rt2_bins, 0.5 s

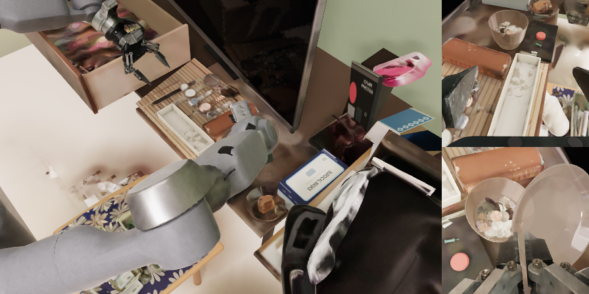R 667 -145 169, 46 42 -78, 86 -44 26, 8. L 608 183 227, 19 -84 -51, -98 -22 0, 88. Camera 142 -593 1037, 41 44 -80, 73 -68 0

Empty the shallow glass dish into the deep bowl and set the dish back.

0 131 95 89 38 125 169 255 128 128 128 128 128 128 0
